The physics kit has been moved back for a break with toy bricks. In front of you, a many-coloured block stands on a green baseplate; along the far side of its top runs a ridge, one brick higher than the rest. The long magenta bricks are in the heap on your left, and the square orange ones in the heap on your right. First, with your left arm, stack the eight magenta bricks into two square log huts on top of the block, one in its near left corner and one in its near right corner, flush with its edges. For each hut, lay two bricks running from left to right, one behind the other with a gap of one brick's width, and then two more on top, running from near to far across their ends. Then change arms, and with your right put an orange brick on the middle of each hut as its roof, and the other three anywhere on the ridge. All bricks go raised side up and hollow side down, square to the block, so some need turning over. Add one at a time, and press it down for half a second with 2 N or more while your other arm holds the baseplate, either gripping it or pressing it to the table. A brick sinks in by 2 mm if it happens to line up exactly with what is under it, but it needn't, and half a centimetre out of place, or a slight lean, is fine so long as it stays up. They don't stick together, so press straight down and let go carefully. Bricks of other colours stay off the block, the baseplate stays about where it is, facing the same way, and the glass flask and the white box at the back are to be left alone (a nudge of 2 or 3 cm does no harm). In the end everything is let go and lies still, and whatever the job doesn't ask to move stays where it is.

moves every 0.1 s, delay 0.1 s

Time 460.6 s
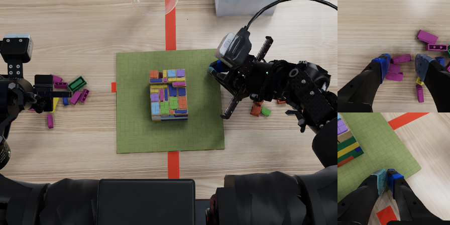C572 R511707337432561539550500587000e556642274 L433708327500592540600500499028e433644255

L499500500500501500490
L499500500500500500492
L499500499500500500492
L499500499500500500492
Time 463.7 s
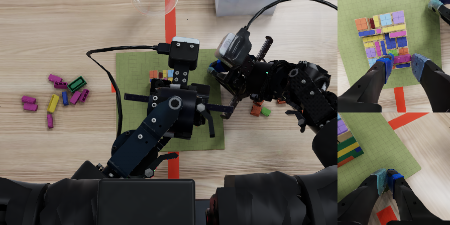C572 R511707337432561539550500587000e556642274 L499696319505592540599501487023e461650258

hold
L502499501
L502499501
L502499501
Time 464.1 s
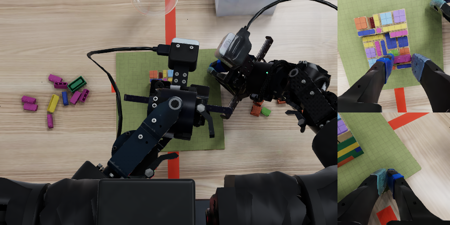C572 R511707337432561539550500587000e556642274 L499697319504592540599501487023e461650257

hold
hold
R500504499 L500501501
R501507499 L500502501
R502509497 L499503499
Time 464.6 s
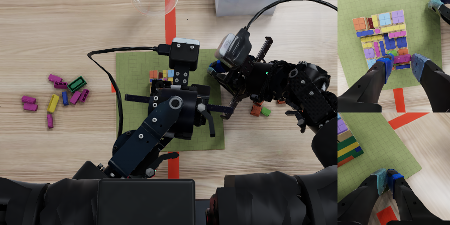C572 R511707337431561539550500587000e555642274 L499697319505592539599500487023e462650257

R503509496 L499504497
R502507497 L498504497
R502506497 L498504497
R503506496e504497503 L499503498
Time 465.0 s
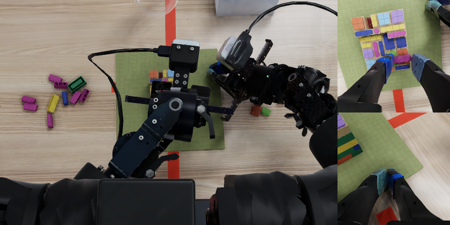C572 R511708337430559540550501586000e554642275 L499697319505591540599500487023e462650257

R503506496e505496503 L499504497
R504506495499499497500 L499504497
R505505496 L498505497
R504505497 L498507495497500501490
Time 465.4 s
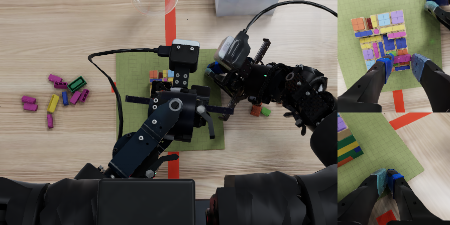C572 R511708337430559540550500587000e555641277 L499697319505591541599500487023e462650257

R503504497 L497508493495500501490
R503504497 L497508493495500501490
R503504497 L497508493496500501490
R503504497 L497507493496500501490
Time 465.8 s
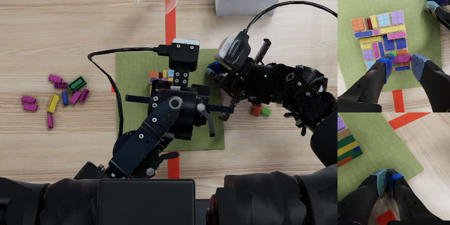C572 R511708337430559541550500586000e555641277 L499698319506591540599499487023e462650257

R503504497 L497507493497500501490
R503504497 L497507493497501501490
R503503497 L497507493497500501490
R503503497 L497507493497500501490
R503504497 L497507493497500501490
R502503498 L497507493497500501490
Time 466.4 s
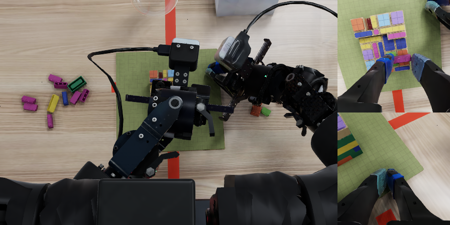C572 R511708337430559541550500587000e555641276 L499698319506592540599499487023e462650257

R502503498 L497507493497500501490
R502503498 L497507493497500501490
R502503498 L497507493497500501490
R502503498 L497507493497500501490
R502503498 L497507493497500501490
R502503498 L497507493497500501490
R502503498 L497507493497500501490
R502503498 L499503498499500500490
R502503498 L502498502501500499490
R502503498 L501497501
R502503498 L500496501
R502503498 L498498500
R502503498 L497501500500501502490
R502503498 L496503498
R502503498 L496504495
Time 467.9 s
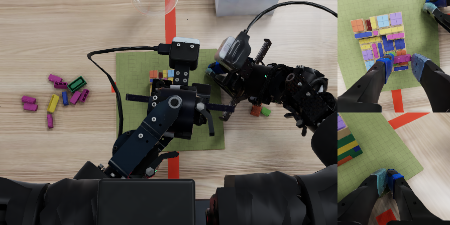C572 R511708337430559541550500586000e555641276 L500697320506591540599499487023e462650257

R502503498 L497504496
R502503498 L498503497
R502503498 L498503498
R502503498 L498504498
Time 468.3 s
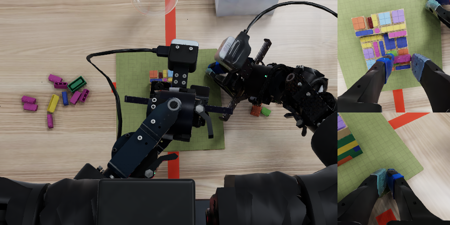C572 R511708337430559541550500586000e555641276 L499697319506591540599499487023e462650257

R502503498 L498504498
R502503498 L498504498
R502503498 L498505496497500501490
R502503498 L497507493495500501490
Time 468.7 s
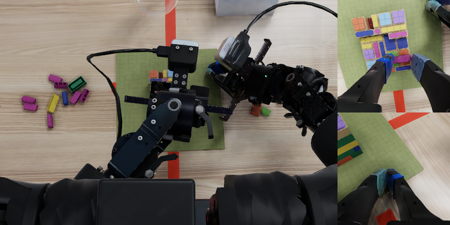C572 R511708337430559541550500586000e555641276 L499698319506591541599500487023e462650257

R502503498 L497506494496500501490
R502503498 L497506494496500501490
R502503498 L497506494497500501490
R502503498 L498506494497500501490
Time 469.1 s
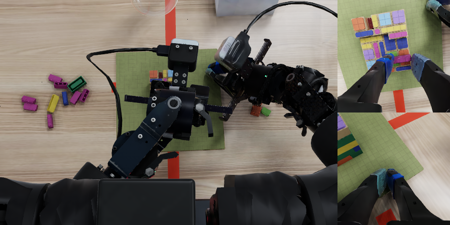C572 R511708337430559541550500586000e555641276 L499698319506592540599499487023e462650257

R502503498 L497506494497500501490
R502503498 L497506494497500501490
R502503498 L498506494497500501490
R502503498 L498505494497500501490
R502503498 L497505494497500501490
R502503498 L498505494
R502503498 L498506494497500501490
R502503498 L498505494
R502503498 L498505494497500501490
R502503498 L498505494
R502503498 L498505494
R502503498 L499502498499500500490
R502503498 L501498502501500499490
R502503498 L501498502
R502503498 L501498501
R500500500 L501499501501500500517
R499497502 L501499501501500500517
